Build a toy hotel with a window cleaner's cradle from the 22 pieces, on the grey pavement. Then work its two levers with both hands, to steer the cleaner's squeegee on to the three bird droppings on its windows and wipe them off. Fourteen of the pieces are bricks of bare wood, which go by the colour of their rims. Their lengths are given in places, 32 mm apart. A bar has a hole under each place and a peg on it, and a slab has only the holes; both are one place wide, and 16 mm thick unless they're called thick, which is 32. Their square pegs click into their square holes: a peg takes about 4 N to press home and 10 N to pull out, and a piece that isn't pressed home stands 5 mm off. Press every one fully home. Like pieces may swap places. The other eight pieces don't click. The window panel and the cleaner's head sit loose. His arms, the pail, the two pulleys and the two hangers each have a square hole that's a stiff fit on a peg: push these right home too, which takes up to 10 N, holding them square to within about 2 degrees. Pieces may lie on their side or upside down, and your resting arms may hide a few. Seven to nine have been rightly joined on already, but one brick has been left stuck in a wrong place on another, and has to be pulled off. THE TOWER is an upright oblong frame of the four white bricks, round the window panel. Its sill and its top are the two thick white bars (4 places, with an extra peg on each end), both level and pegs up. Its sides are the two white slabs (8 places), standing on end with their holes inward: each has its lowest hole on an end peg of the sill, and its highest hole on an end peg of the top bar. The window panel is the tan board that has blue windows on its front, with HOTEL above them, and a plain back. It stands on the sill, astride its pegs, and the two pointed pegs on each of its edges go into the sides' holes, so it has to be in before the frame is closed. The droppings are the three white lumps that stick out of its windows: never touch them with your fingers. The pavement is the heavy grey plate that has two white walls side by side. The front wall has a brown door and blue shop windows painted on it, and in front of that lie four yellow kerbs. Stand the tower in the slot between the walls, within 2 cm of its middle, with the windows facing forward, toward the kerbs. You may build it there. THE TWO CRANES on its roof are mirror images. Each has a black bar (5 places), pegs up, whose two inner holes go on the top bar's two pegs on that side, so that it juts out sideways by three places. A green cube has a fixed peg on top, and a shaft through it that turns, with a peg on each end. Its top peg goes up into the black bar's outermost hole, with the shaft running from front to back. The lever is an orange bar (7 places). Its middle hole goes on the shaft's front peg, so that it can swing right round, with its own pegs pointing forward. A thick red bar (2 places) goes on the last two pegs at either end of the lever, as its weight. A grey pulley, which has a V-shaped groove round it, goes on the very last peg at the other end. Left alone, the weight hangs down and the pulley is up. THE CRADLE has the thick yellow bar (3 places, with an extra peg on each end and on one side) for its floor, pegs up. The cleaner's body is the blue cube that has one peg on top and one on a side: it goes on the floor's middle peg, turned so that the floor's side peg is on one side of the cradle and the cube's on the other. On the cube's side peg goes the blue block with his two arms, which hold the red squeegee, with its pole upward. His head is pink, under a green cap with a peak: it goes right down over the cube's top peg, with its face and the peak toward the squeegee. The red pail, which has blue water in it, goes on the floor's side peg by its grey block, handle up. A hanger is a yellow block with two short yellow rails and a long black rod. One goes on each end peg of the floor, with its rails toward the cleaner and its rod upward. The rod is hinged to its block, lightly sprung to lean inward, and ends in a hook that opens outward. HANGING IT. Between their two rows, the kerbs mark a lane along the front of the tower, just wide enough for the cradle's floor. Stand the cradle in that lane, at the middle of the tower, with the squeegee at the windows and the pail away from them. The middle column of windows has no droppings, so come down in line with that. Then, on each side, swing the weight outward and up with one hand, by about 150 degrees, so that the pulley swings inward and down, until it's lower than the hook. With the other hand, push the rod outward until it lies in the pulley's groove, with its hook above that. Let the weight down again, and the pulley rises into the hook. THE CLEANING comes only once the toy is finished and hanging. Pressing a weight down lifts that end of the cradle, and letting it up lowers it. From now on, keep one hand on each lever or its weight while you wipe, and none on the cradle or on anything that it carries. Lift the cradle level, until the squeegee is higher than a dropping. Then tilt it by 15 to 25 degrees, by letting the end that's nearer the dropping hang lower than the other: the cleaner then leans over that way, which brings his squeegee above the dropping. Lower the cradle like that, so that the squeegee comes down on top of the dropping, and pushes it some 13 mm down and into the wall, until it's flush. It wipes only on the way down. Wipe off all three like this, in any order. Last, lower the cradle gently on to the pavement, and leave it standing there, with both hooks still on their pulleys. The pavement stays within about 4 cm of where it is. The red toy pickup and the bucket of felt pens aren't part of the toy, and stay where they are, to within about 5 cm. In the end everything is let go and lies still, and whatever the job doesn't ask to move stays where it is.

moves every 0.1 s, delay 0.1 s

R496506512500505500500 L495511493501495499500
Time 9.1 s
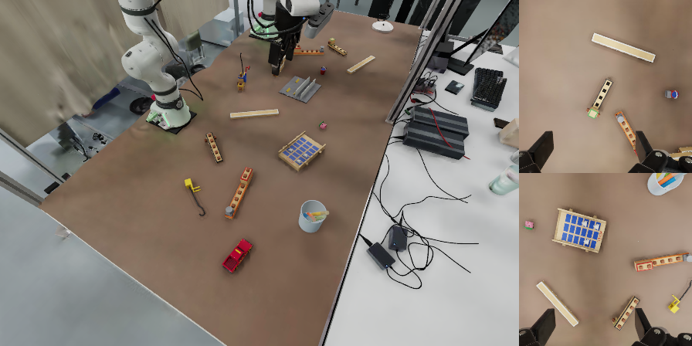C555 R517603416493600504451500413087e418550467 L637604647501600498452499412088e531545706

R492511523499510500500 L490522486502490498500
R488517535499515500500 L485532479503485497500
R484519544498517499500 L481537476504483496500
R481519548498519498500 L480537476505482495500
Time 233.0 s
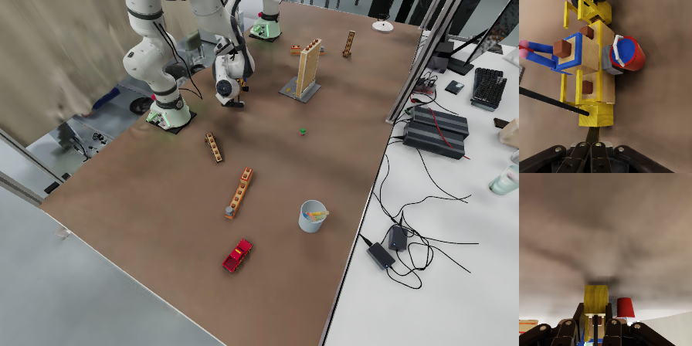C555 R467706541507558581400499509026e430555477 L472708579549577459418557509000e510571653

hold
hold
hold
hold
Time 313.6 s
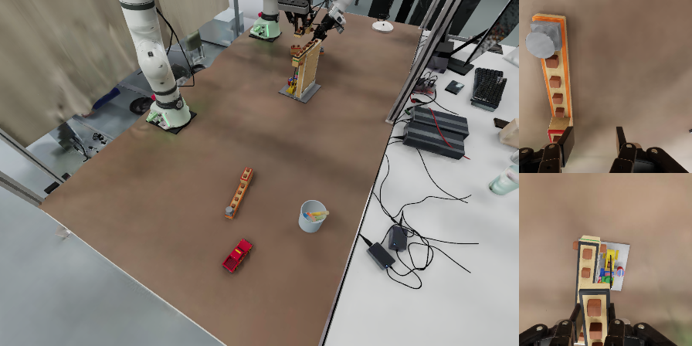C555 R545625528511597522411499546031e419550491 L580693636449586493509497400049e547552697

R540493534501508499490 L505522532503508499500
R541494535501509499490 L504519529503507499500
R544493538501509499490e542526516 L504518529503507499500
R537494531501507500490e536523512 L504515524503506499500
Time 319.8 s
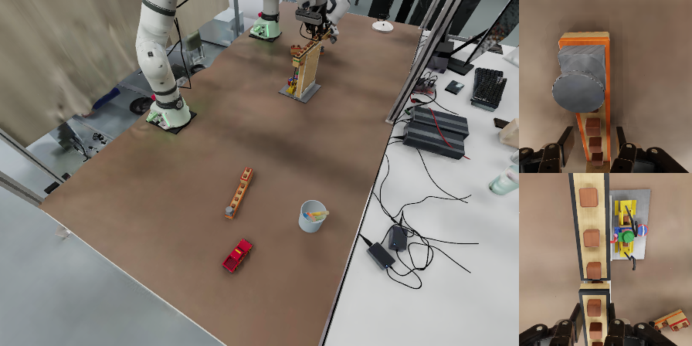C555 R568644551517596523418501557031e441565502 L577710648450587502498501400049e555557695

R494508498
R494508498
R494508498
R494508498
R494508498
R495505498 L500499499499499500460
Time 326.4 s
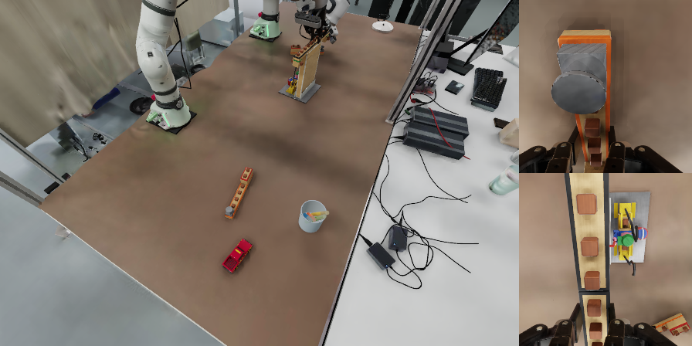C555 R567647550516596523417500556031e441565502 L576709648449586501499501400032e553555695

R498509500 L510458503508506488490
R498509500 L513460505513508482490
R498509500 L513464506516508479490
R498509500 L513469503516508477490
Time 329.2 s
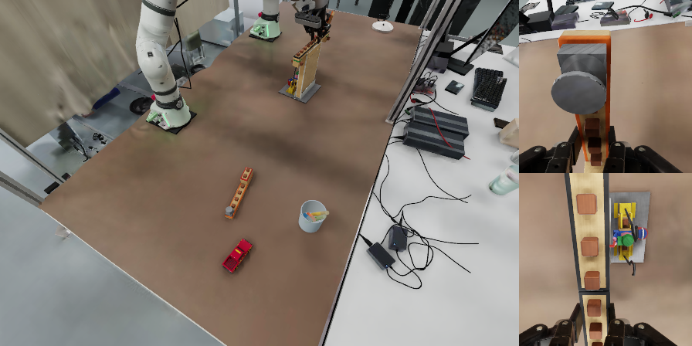C555 R567647550516596523417500556031e441565502 L587657603573568488466520408031e513544703

R499509500 L466488465484512496490
R499509500 L463489465484513497490
R499509500 L463490466484512497490
R499509500 L465491468485512498490
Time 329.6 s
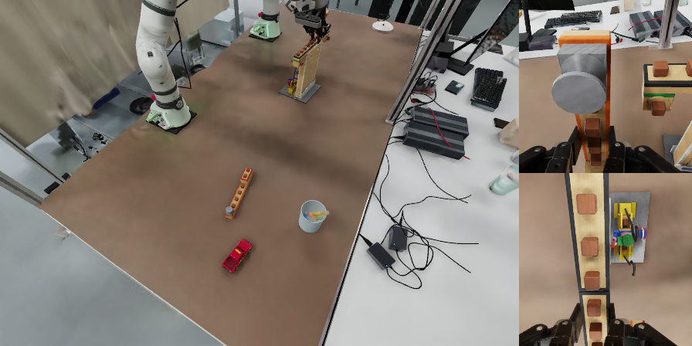C555 R567647550516596523417500556031e441565502 L579653592575559469454511412031e511544703

R499509500 L470493471487510499490
R499509500 L474495475488509501490
R499509500 L478496477490508502490
R499509500 L482498481492506503490
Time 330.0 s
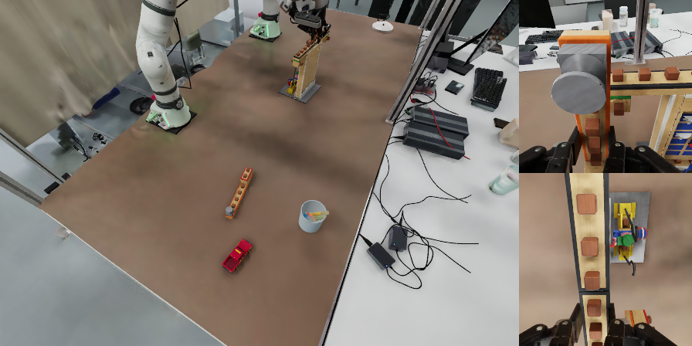C555 R567647550516596523417500556031e441565502 L573651585574552457447505415031e510544703

R499509500 L488500483494504503490
R499509500 L493501483495503504490
R499509500 L496501483495502504490
R499509500 L498503482496502504490
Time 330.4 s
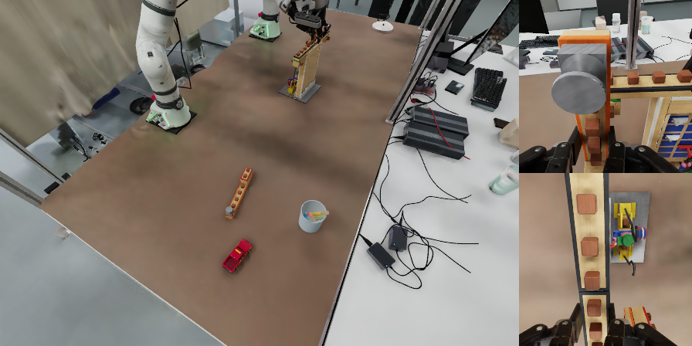C555 R567647550516596523417500556031e441565502 L572650584573550454445504417031e510544703

R499509500 L501504482496502505490
R499509500 L503505483497501505490
R499509500 L502506485497501505490
R499509500 L500506487497501505490
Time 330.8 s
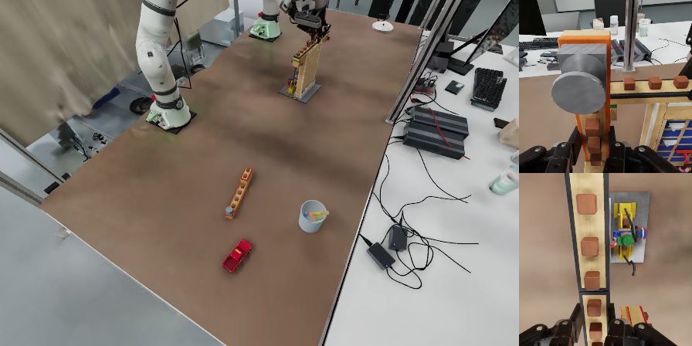C555 R567647550516596523417500556031e441565502 L573649582573549453445503417031e511544702

R499509500 L498506488497501504490
R499509500 L497505489497501504490
R499509500 L497504489497501504490
R499509500 L497504489497501504490
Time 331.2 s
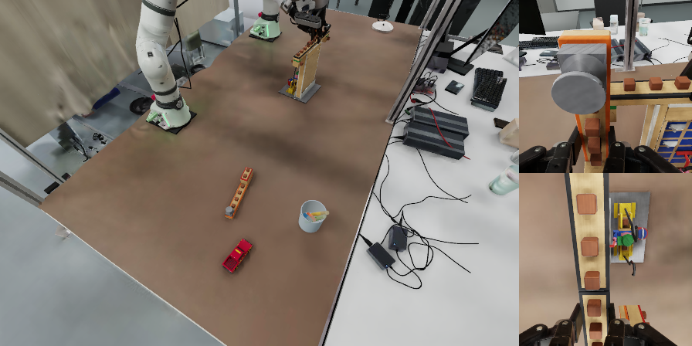C555 R567647550515596523417500556031e441565502 L574649581573550453444503417031e513544701

R499509500 L497504491498501504490
R499509500 L497504493499501503490
R499509500 L498503496
R499509500 L498501498
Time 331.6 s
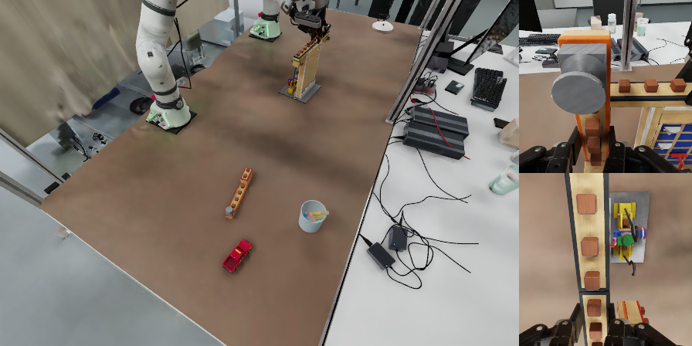C555 R567647550515596523417500556031e441565502 L574650579571551452444500417031e514544700

R499509500
R499509500 L498499501
R499509500 L499498501
R499509500 L499498501
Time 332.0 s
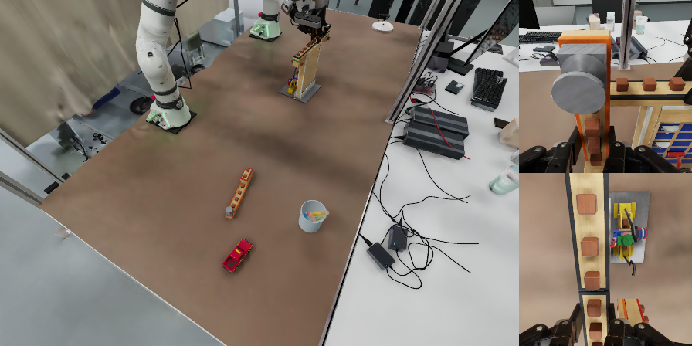C555 R567647550515596523417500556031e441565502 L573651578571551451444499417031e515544699

R499509500 L499498501
R499509500 L500498502
R499509500 L500498502
R499509500 L501498502
R499509500 L500498502
R499509500 L502499501
R499509500 L504499500
R499509500 L504499500
R499509500 L503500500
R499509500
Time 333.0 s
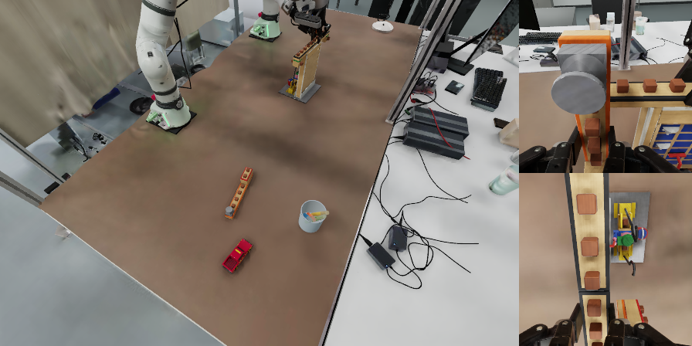C555 R567647550515596523417500556031e441565502 L574650578571551451444499417031e515544699

R499509500
R499509500
R499509500
R499509500
R499509500
R499509500
R499509500
R499509500
R499509500
R499509500
R499509500 L502500498
R499509500 L504501497
R499509500 L506501496
R499509500 L507502496
R499509500 L506503496
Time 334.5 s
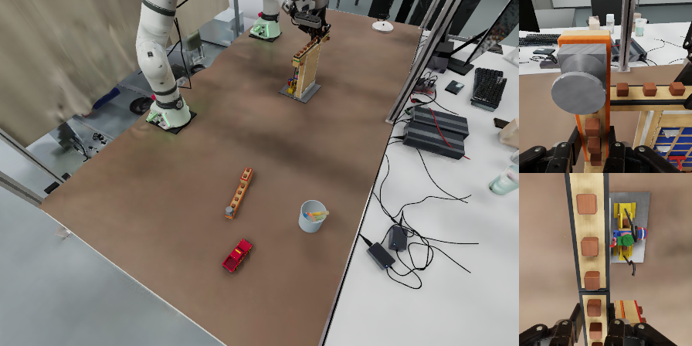C555 R567647550516596523417500556031e441565502 L575650578571550451443499418031e515544699

R498509500 L506503497
R498509500 L506503497
R498509500 L506502497
R498509500 L506502498
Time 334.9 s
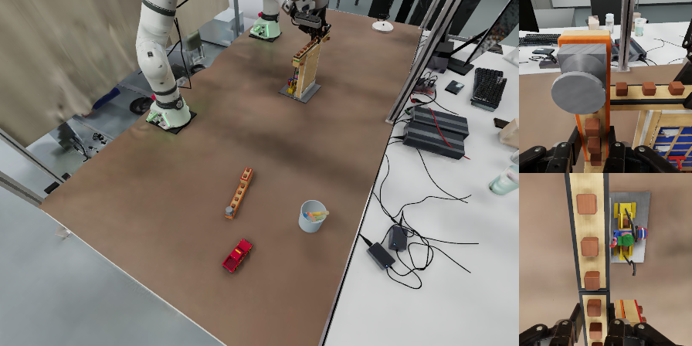C555 R567647550516596523417500556031e441565502 L575650578571551451443499418031e516544699

R498509500 L506502498
R498509500 L506502498
R497509500 L505502498
R497509501 L504502499
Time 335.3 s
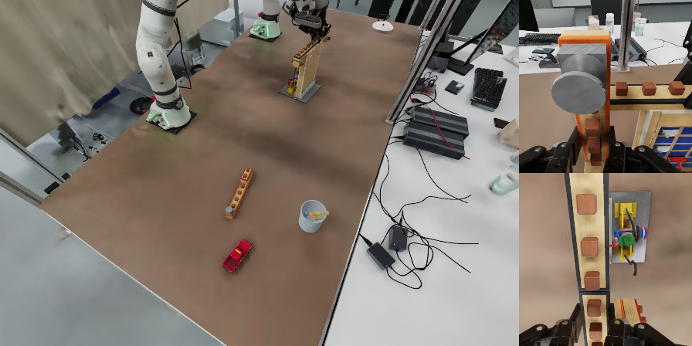C555 R567646550516596523418500557031e441566502 L575650577571551451443499418031e516544699

R497509501 L504501499
R496509501 L503500499
R496509501 L503499500
R496509501 L503499500
R496509501 L503499500
R496509501 L503499500
R496509501 L503499500
R496509501 L503499500
R496509501 L503499500
R496509501 L503499500
R496509501 L503499500
R496509502 L504498500500501501490
R496509502 L505497501
R496509503 L505497500
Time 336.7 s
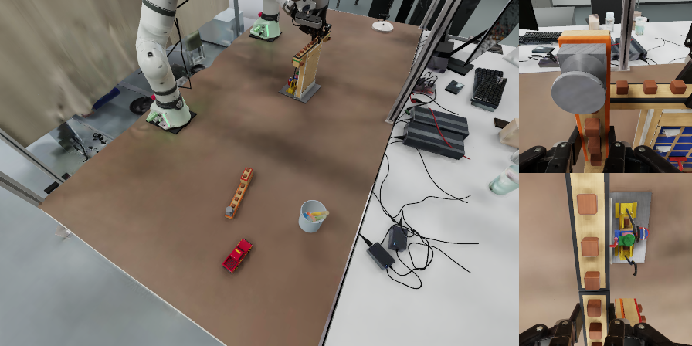C555 R568646550516596523418500557031e442566502 L576651577570551451443499418031e517545698

R495509503 L505498499
R495509503 L504498500
R495509503 L504498500
R495509503 L504498500
R495509503 L504498500
R495509503 L504498500
R495509503 L504498500
R495509503 L504498500
R495509503 L504498500
R495509503 L504498500
R495509503 L504498500
R495509503 L504498500
R495509503 L504498500
R495509503 L504498500
R495509503 L502498502
R495509503500498502490 L499498504501501500490
R495509503 L497498506
R495509503 L496498507
R495509503500497501490 L497498506
R495509503500497501490 L498498505
R495509503500497501490 L498498505
R495509503500497501490 L498498505
R495509503500497501490 L498498505
R495509503500497501490 L498498505
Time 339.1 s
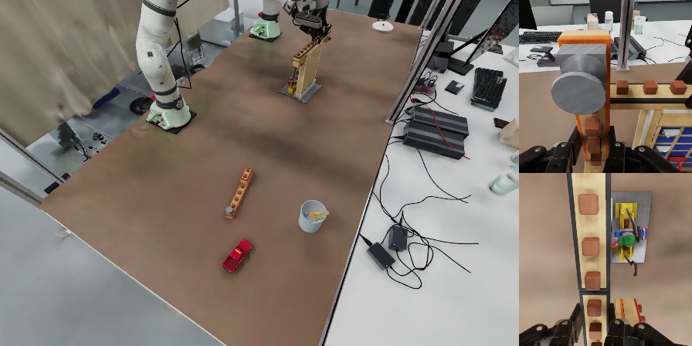C555 R568647550516596523418500557031e442566502 L576651577570552450443498418031e517545698

R495509503500497502490 L498498505
R495509503500497502490 L498498504
R495509503500497502490 L498498504
R495509503500497502490 L498499504
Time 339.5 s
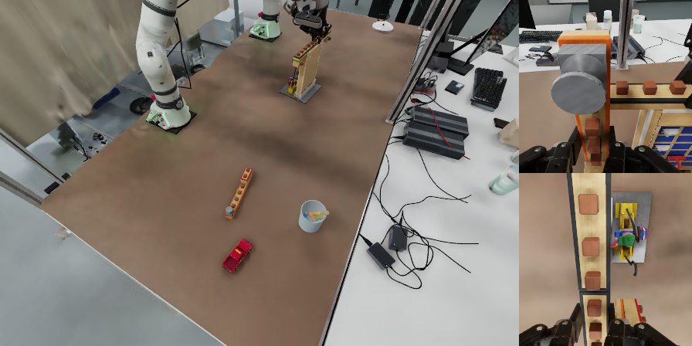C555 R568647550516596523418500557031e442566502 L576650577569552450442499419031e516544699

R495509503500497502490 L499499504
R495509503500497502490 L498499503
R495509503500497502490 L498500502
R495509503 L497500501
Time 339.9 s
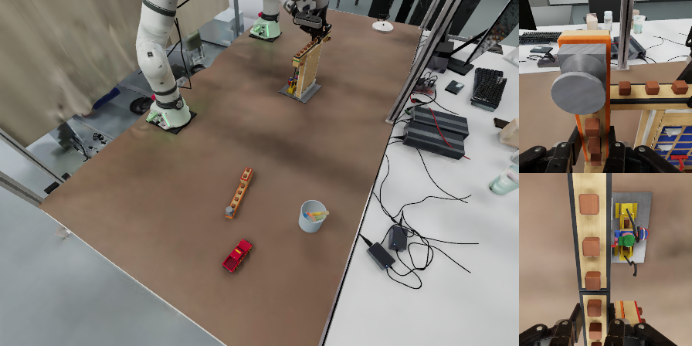C555 R568647550516596523417500556031e442566502 L576650578569552450442499419031e516544699

R495509503 L497501500
R495509503 L497501500
R496509502 L497501499
R496509502 L497501499
R496509502 L497501499
R496509502 L497501499
R496509502 L497501499
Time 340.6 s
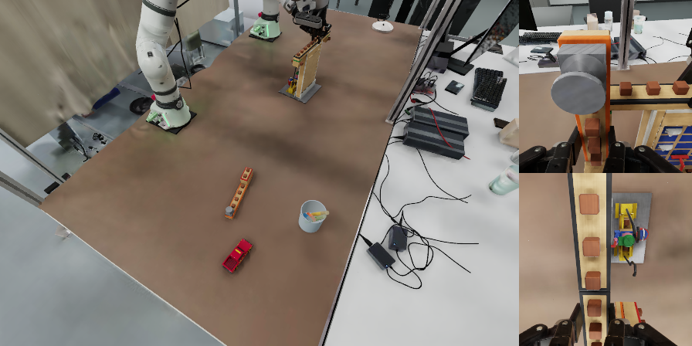C555 R567647550516596523417500556031e442566502 L576650578569552450442499419031e516544699

R496509502 L497501499
R496509502 L498501499
R496509502
R496509502
